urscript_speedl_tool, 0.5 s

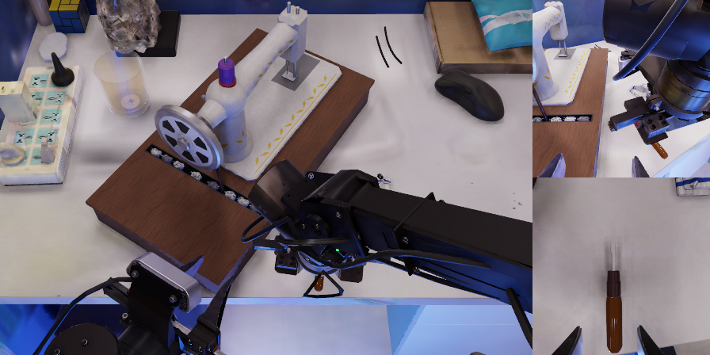R 66 702 347, 6 95 32, 99 -1 -15, 36. L -68 595 276, 55 14 83, 83 0 -55, 41. Camera 745, -1 82 57, 100 1 0

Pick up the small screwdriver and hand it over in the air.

speedl(in_tool([0.012, 0.003, 0.069, 0.00, 0.00, 0.00]), a=5) # right
rq_move(166) # right
speedl(in_tool([0.001, 0.000, 0.000, 0.00, 0.00, 0.00]), a=5) # left
rq_move(138) # left
